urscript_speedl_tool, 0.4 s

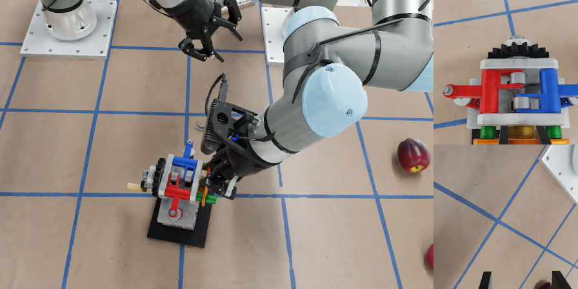R 57 525 537, 57 81 13, 63 -53 56, 52. L 22 586 271, -47 88 7, 17 1 99, 25. Camera 799, 6 87 50, 100 -6 0

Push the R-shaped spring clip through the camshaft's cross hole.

speedl(in_tool([0.003, -0.123, 0.169, 0.54, 0.94, -0.83]), a=5) # right
rq_move(103) # right
speedl(in_tool([0.000, 0.000, 0.000, 0.00, 0.00, 0.00]), a=5) # left
rq_move(221) # left
